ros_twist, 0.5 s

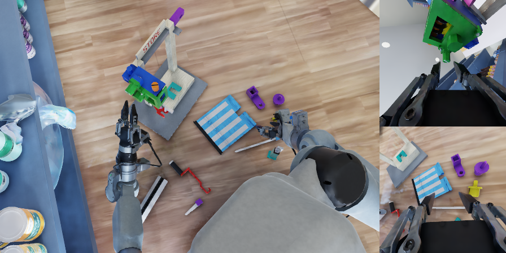R 180 -422 120, 56 -8 -82, -46 -85 -24, 61. L 499 -94 384, 45 -64 62, 86 13 -49, 33. Camera 116 44 1433, 19 -20 -96, -72 -69 0

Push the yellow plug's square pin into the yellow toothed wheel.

right_twist: {linear: {x: -0.055, y: -0.079, z: -0.055}, angular: {x: -0.15, y: 0.23, z: -0.23}}
right_gripper: {position: 0.062}
left_twist: {linear: {x: 0.001, y: 0.000, z: 0.000}, angular: {x: 0.00, y: 0.00, z: 0.00}}
left_gripper: {position: 0.032}
